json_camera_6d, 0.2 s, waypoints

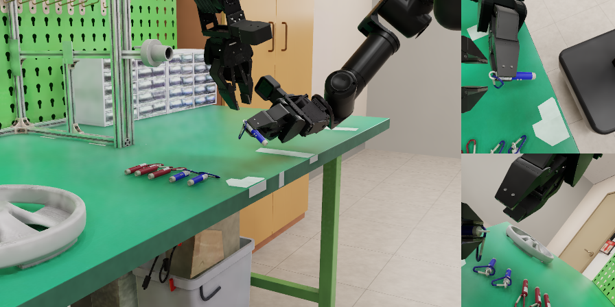R 48 -57 1194, -67 17 -72, -43 70 57, 12. L 19 -111 1177, 24 88 42, -78 43 -46, 27. Camera 297, 0 -98 -22
{"right": {"position": [0.048, -0.057, 1.194], "rotation": [-0.598, -0.698, 0.395, -0.434, 0.696, 0.572], "gripper": 0.012}, "left": {"position": [0.019, -0.111, 1.177], "rotation": [0.583, 0.214, -0.784, -0.776, 0.430, -0.461], "gripper": 0.027}}

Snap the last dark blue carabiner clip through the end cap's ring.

{"right": {"position": [0.047, -0.061, 1.197], "rotation": [-0.722, -0.329, 0.608, -0.135, 0.930, 0.342], "gripper": 0.000}, "left": {"position": [0.023, -0.101, 1.166], "rotation": [0.623, 0.208, -0.754, -0.703, 0.572, -0.423], "gripper": 0.028}}
